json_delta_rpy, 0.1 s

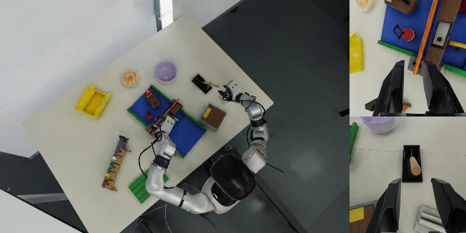R 350 -314 137, 86 10 -50, 11 -99 -1, 36. L 397 75 148, 63 -18 -76, -76 -36 -55, 18. Camera 117 177 1215, 24 -18 -95, -61 -79 0

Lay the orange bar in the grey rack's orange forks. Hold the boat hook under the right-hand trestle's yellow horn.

{"left": {"position": {"x": 3.4, "y": -12.0, "z": -11.2}, "rotation": {"roll": 1.5, "pitch": 1.9, "yaw": -3.1}, "grip": 0.21}}
